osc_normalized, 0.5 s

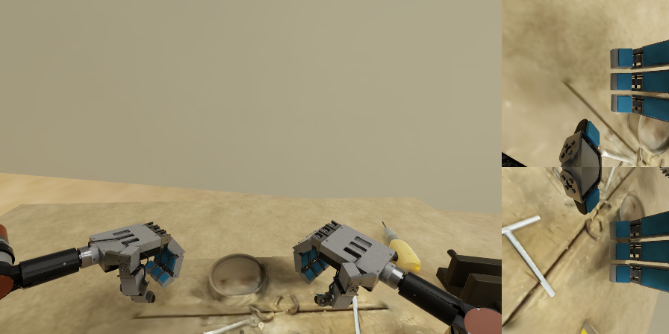R 531 -148 95, 10 16 -98, -98 -16 -12, 29, tips -99 -65 136, -96 -107 133, -70 -123 130, -44 -138 126. L 536 220 82, -12 0 -99, 97 -20 -12, 30, tips -100 67 135, -96 110 132, -68 123 129, -40 134 122. Base. Camera 113 0 545, 94 0 -35, 0 -100 0

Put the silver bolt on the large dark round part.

[0.000, 0.000, 0.000, 0.000, 0.000, 0.000, 0.57, 0.000, 0.000, 0.000, 0.000, 0.000, 0.000, 0.000, 0.000, 0.000, 0.000, 0.000, 0.000, -0.272, -0.404, -0.077, 0.268, 0.198, 0.034, 0.57, 0.000, 0.000, 0.000, 0.000, 0.000, 0.000, 0.000, 0.000, 0.000, 0.000, 0.000, 0.000, 0.002, 0.002, -0.002]
